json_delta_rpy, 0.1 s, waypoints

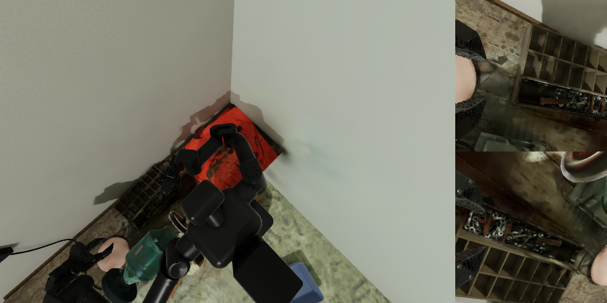R 335 123 130, 2 53 -84, 83 46 31, 50. L 308 532 164, 14 -39 -91, -94 -35 0, 49. Camera 31 -76 1218, 18 -18 -97, -69 -72 1

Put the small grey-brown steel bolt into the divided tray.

{"done": true}
